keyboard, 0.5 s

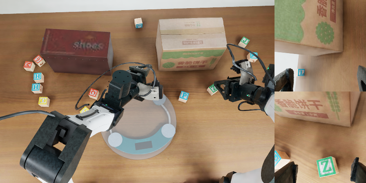R 304 811 343, -50 66 56, 87 37 33, 60. L 39 796 364, 59 41 69, 9 82 -57, 68. Camera 895, 0 93 36, 100 0 0

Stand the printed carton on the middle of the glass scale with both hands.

R> d27 r14 w18 k15 e18 j28 z8 L> d4 f5 w7 i2 e2 j1
